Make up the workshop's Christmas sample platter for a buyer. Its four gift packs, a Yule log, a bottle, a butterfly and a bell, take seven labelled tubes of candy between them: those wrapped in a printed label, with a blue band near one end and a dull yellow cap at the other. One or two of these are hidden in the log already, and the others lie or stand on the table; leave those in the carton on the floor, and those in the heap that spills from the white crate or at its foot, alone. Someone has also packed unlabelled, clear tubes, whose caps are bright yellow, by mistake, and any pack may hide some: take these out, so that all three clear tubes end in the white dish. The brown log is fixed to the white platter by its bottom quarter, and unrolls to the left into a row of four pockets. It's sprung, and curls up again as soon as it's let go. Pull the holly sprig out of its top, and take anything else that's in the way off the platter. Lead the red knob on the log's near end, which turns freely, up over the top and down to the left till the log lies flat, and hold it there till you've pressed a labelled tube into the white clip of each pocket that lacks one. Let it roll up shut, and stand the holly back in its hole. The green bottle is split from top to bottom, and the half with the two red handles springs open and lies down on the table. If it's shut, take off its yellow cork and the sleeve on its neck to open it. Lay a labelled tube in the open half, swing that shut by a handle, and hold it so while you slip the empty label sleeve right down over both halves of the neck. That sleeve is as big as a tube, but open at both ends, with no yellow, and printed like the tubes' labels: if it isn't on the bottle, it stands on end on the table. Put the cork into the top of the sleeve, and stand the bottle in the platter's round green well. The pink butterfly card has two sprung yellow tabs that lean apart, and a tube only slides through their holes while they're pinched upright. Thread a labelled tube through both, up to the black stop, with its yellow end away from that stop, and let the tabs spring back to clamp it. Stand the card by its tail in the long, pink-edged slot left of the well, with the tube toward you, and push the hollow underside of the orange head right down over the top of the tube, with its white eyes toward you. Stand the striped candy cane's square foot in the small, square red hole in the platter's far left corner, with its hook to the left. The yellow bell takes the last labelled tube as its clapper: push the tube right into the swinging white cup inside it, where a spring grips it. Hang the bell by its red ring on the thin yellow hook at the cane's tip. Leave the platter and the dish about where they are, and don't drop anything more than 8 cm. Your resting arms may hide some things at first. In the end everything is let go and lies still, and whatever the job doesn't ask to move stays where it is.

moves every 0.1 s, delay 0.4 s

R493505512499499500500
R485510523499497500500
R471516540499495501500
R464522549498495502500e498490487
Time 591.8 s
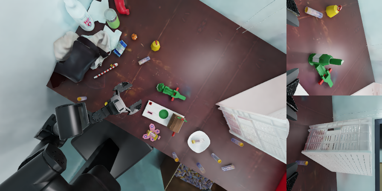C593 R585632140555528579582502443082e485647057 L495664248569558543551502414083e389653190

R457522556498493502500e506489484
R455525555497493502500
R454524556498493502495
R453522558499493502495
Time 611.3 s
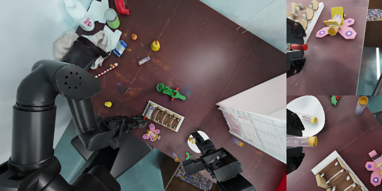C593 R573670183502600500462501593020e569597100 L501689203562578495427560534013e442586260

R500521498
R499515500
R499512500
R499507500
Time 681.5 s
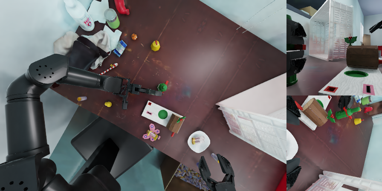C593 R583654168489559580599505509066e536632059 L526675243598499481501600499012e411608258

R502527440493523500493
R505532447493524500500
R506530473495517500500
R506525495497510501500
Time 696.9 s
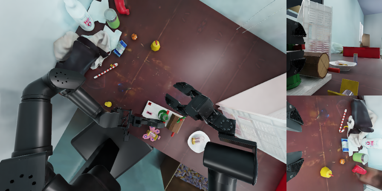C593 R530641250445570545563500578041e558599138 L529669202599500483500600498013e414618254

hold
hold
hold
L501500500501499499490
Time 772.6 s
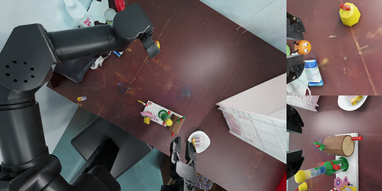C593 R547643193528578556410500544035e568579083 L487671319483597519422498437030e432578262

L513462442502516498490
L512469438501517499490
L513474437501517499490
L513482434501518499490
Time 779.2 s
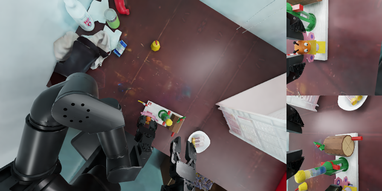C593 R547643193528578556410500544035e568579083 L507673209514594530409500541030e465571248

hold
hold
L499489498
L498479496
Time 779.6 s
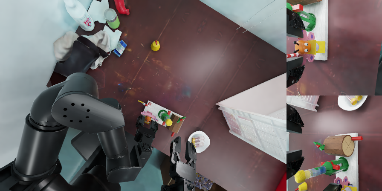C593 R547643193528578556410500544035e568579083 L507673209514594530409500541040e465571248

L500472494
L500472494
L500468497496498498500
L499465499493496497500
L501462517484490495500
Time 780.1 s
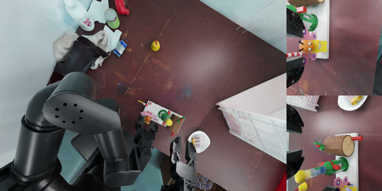C593 R547643193528578556410500544035e568579083 L506668208513594531409499541041e463569248

L501461533477485493500
L503466553472477491500
L503474560470475491500
L502485566471472491500
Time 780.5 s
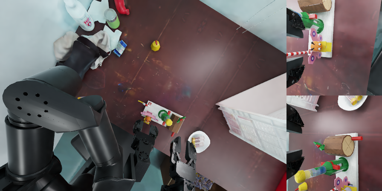C593 R547643193528578556410500544035e568579083 L505657207513596526408502538041e456565251

L501492567473471492500
L499500567475469493508
L500505567476468494508
L499513566478467494512
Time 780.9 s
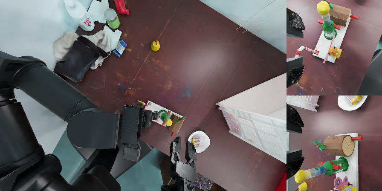C593 R547643193528578556410500544035e568579083 L506643227523597490403523503041e412575261

L499518566480466494509
L497525565481465496512
L498529564483464497509
L498536563486464497512
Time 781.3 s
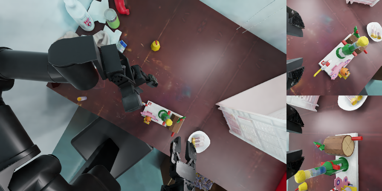C593 R547643193528578556410500544035e568579083 L506642250539587472412526460046e395582258

L499541561487463498509e505514501
L500547557489463499510e511516504
L504549553491464499507
L507552545494468500505
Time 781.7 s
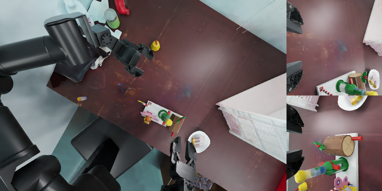C593 R547643193528578556410500544035e568579083 L506649276561575475446516417058e391586256

L510553539496470501500
L512543524497479501500
L511533512497487501500
L507517506499494501500
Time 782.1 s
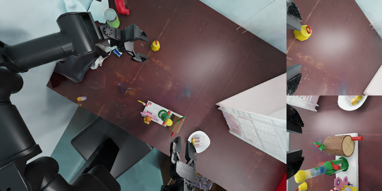C593 R547643193528578556410500544035e568579083 L508667304572570505503503400070e396592258

L502507501
L499502501
L499502501
hold
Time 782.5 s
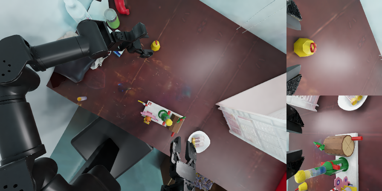C593 R547643193528578556410500544035e568579083 L513681314568570521530500405072e405597260

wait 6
L506510502500499500500
L513520503
L517523502
L517521503
L510512502
L503505500
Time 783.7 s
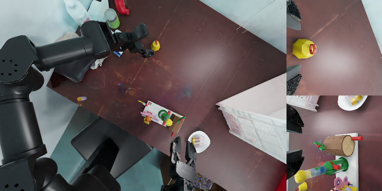C593 R547643193528578556410500544035e568579083 L514684315567571523532500405072e407598260

L499501500499499500464
L500500500499499500464
L500500499500500500469
L501499499500500500484
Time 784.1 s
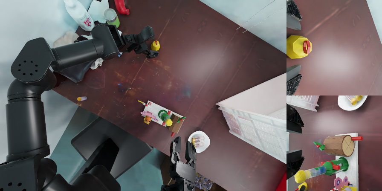C593 R547643193528578556410500544035e568579083 L520691316567571522532500405072e416602260

L500499500500500500490
L499500500500500500490
L500499500500500500490
hold
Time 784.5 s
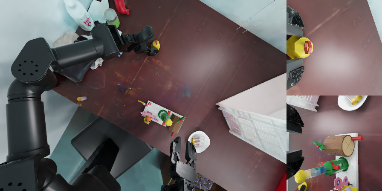C593 R547643193528578556410500544035e568579083 L520691316567571522532500405046e416602260

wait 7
L499489500
L498478499
L487467491499501499490
L475462481498502498490
L458468471497500498490
L450475463496498497490
L444483458496496497490
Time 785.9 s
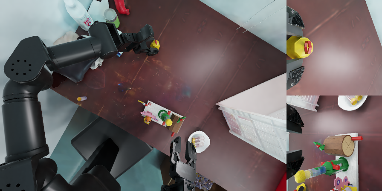C593 R547643193528578556410500544035e568579083 L518686314566572522532499405046e411600260

L443486457497494497490
L442490455497493498490
L442492455497492498490
L442493456499490499490e455465454
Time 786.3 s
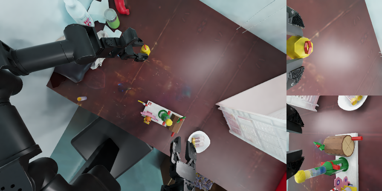C593 R547643193528578556410500544035e568579083 L501674302569570519533494406046e390592254

L441494456500489500490e462459451
L440495454500490502490
L440495455501489502490
L441495455502490502490
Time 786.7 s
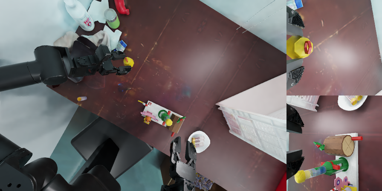C593 R547643193528578556410500544035e568579083 L481670287569568524541490409046e369585241

L441496454503490503490
L440496454503491504490e499456435
L440496454503491504490e509456436
L439498454502493504490
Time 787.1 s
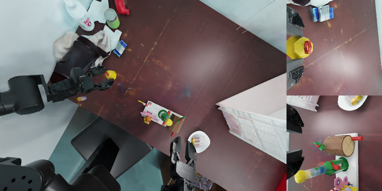C593 R547643193528578556410500544035e568579083 L455666267564568537556492418046e355567215

L439498454502493503490
L438499455501494503490
L437502455500495503490e521476474
L440508457499497503490e511486496
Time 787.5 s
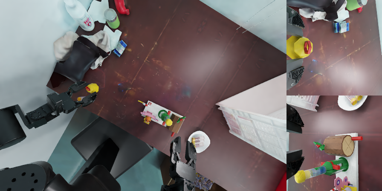C593 R547643193528578556410500544035e568579083 L432663249556568548565500424046e355552188

L443516456496499502490
L462520469495499501490
L478522483496499500490e487514512
L494513493e490510516
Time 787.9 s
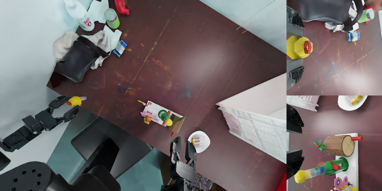C593 R547643193528578556410500544035e568579083 L409662232551567553570504428046e362542170

L498505496
hold
hold
hold
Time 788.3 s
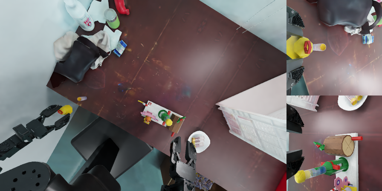C593 R547643193528578556410500544035e568579083 L396668222550570551571501429046e361544171

L510500509
L519501519
L529499528
L530499530
L528498526
L524498521
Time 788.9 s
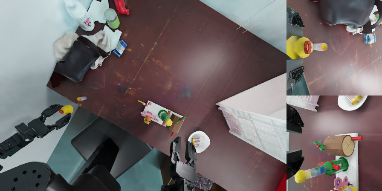C593 R547643193528578556410500544035e568579083 L396670222549571550571500429046e359545173

L513499512e499501515
L506499504e500500509
hold
hold
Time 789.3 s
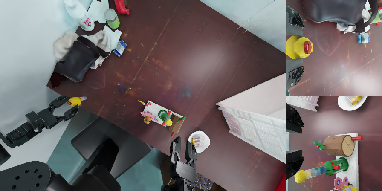C593 R547643193528578556410500544035e568579083 L407670234550571550571500429046e358545182

L500503501
L500506501
L500505500
L500505499
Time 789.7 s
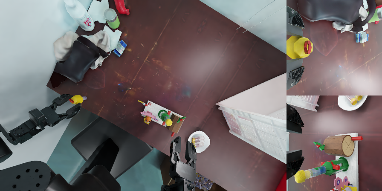C593 R547643193528578556410500544035e568579083 L410670236550571550570500429046e357546185

L500507500
L500506500
L500505500
L499507499
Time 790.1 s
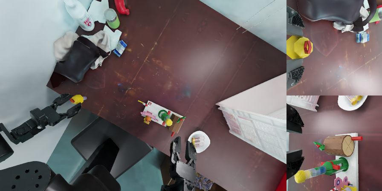C593 R547643193528578556410500544035e568579083 L410671236550571550570500429046e356547186

L500506499
L500505500
L500506500
L500506500
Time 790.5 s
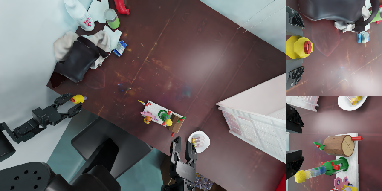C593 R547643193528578556410500544035e568579083 L410674236550571550570500429046e355550186

L500506499
L500507499
L500505500
L500506500
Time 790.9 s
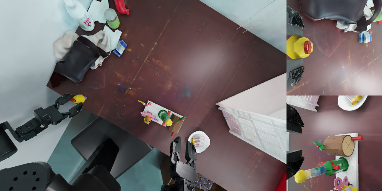C593 R547643193528578556410500544035e568579083 L410676236550571550570500429046e354552187

L499508499
L498507498
L499506499
L499508499
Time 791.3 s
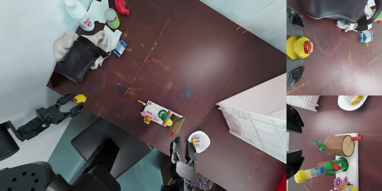C593 R547643193528578556410500544035e568579083 L410677237551570550570500429046e353554187

L500506499
L499506499
L499507499
L499507499
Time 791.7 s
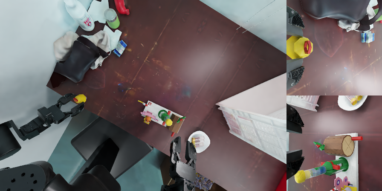C593 R547643193528578556410500544035e568579083 L410680236550571550570500429046e352556187

L499505498
L498505497
L500500500500500500490
hold
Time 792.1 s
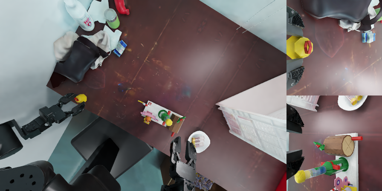C593 R547643193528578556410500544035e568579083 L410681237550570550570500429046e351558187

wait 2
L500490500
L500479500
L511468501500507500490
L521464501500514500490
L543473504501524500490
L559485505501530500490
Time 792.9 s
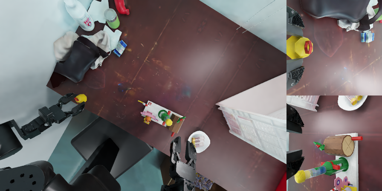C593 R547643193528578556410500544035e568579083 L411679237551570550570500429046e352556188

L571496506501533499490
L571502507501533499490
L572504507501533499490e508527564
L571505509502532499490e513534564
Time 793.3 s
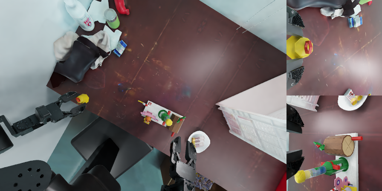C593 R547643193528578556410500544035e568579083 L419669237559570540556500417046e357546191

L572505506501531498490
L572503505501530498490
L570499500502526498490
L568497496502522498490
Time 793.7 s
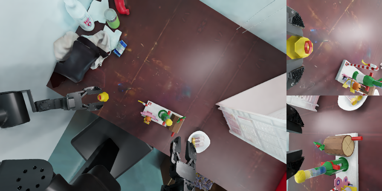C593 R547643193528578556410500544035e568579083 L450670240571570505507499400046e360555217

L551496493501514498490
L537495494501508498490
L517497496500504499490
L508497499
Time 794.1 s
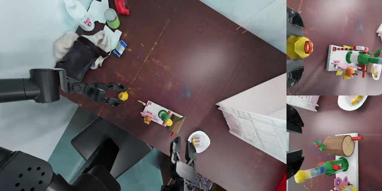C593 R547643193528578556410500544035e568579083 L473673240568570479472499404046e367571236

L501499502
hold
hold
hold
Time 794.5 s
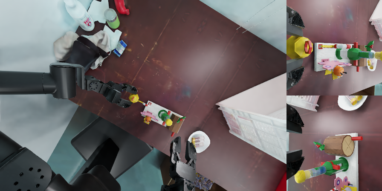C593 R547643193528578556410500544035e568579083 L488672237566569470458500409046e374582245

L504499499
L506499498
L507499497
L507498496501500500490
L508498496
L507498496
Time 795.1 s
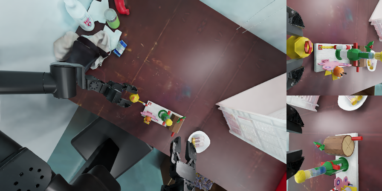C593 R547643193528578556410500544035e568579083 L489672238566569470458500409046e374583246

L507499496
L507499496
L507499496
L507500496
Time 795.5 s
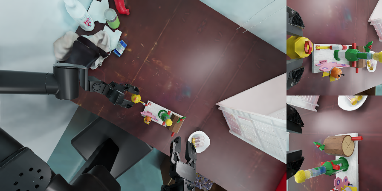C593 R547643193528578556410500544035e568579083 L491672237565570471458501409046e375584246

L507502496
L506502496
L506502497
L506502497
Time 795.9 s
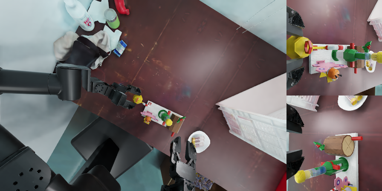C593 R547643193528578556410500544035e568579083 L493672236566570471458501409046e377586247

L506502497
L506503498
L505504498
L504504498
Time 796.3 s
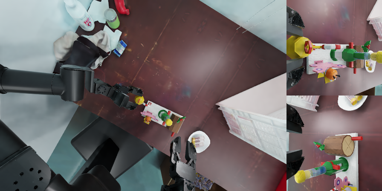C593 R547643193528578556410500544035e568579083 L496673234566570470458501409046e379588249

L502503499
L500503500
L499502500
L499502499
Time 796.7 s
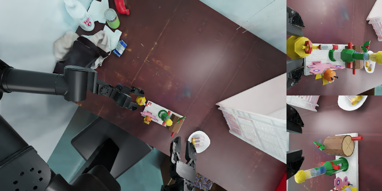C593 R547643193528578556410500544035e568579083 L498674233566569470458501409046e380590250

L499502499
L499501499
hold
hold
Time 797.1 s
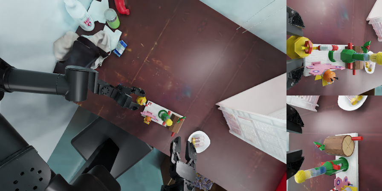C593 R547643193528578556410500544035e568579083 L499674233566569471458502409046e381590250

L500500499500499501514
L500500499500499501514
L501499499500500500511
L501499501500500499505
hold
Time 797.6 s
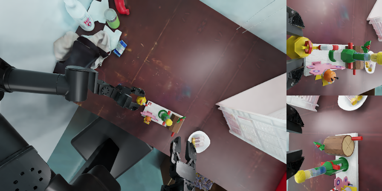C593 R547643193528578556410500544035e568579083 L499674233566569470458501409046e381590250

hold
L498502500
L499501500
hold
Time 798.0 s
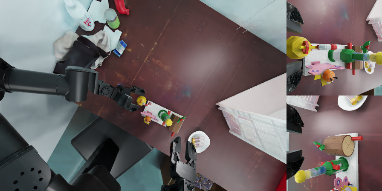C593 R547643193528578556410500544035e568579083 L499674233566569471458501409058e381590250

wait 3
L495490503
L489480505
L488473507
L488472507
L482472507
